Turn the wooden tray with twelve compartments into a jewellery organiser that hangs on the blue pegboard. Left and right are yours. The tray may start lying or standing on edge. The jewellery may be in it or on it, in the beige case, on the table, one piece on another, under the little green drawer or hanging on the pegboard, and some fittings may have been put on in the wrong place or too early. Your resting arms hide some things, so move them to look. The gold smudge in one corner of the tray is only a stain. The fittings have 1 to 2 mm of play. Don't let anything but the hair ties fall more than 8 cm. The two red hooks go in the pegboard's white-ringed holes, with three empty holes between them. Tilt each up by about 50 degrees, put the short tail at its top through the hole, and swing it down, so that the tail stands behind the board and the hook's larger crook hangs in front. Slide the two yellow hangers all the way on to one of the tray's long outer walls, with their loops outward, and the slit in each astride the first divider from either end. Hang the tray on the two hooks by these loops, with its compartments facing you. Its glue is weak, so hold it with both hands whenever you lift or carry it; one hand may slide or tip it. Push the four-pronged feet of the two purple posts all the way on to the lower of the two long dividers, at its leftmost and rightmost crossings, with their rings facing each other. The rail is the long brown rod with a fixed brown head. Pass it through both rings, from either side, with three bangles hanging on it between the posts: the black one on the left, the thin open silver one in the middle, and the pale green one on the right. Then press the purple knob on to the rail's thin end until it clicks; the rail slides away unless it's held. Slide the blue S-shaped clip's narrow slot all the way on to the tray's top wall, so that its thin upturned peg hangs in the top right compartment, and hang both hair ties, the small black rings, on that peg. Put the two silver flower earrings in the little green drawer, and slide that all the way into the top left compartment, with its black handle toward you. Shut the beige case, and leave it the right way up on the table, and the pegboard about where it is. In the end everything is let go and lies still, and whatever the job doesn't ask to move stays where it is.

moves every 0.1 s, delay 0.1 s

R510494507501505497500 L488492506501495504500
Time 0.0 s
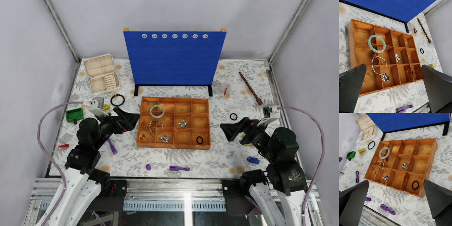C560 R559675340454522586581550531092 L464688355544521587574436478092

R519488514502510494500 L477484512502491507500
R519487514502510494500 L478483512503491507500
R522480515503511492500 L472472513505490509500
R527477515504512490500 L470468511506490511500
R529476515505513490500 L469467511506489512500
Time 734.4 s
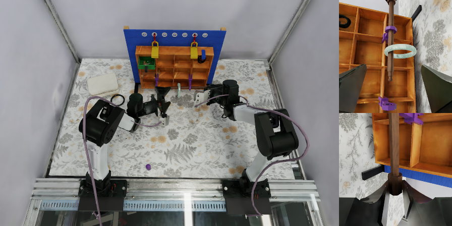C560 R553718412451546574499415552020 L505710395591510540501596473092

L477538489469488514500
L477550489466486516500
L477545490468485517500
L480534489471485517500
L482526487474486516500
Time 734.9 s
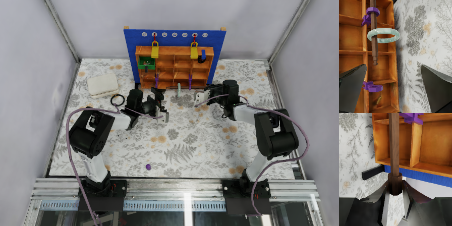C560 R553718412451546574500415552020 L498721394581538545492583445092

L480524483475486517500
L477526480475486519500
L475524477475487520500
L473521475476487521500
L470516471478487522500
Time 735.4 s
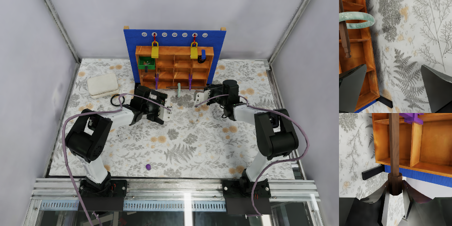C560 R553718412451546574500415552020 L494728391564563543486565426092

L468513468479488523500
L466509464480489524500
L463505463480489525500
L460502460481490526500
L457499458482490527500
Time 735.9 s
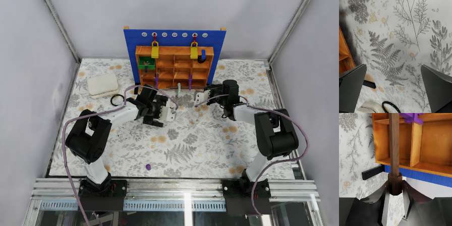C560 R553718412451546574500415552020 L487731384540585535481545413092

L454496456483491528500
L451493455483492529500
L449489455484493529500
L448487455485494530500
L446487455486495531500
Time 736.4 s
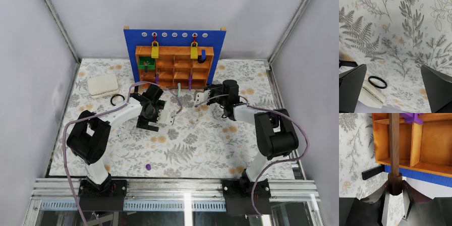C560 R553718412451546574500415552020 L475729374510596524477526406092

L445486455486496531500
L445491459487497530500
L448495464489497527500
L453499469490498524500
L463501473491499519500
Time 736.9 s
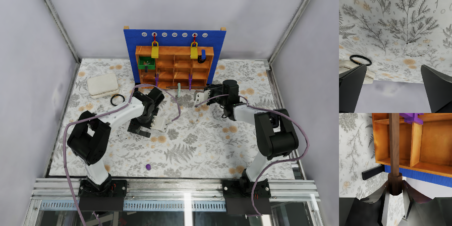C560 R553718412451546574500415552020 L462727366483597517474512404092

L467508473491499515500
L472512475491499512500
L474514476491499510500
L478513480492499509500
L480512483493499508500
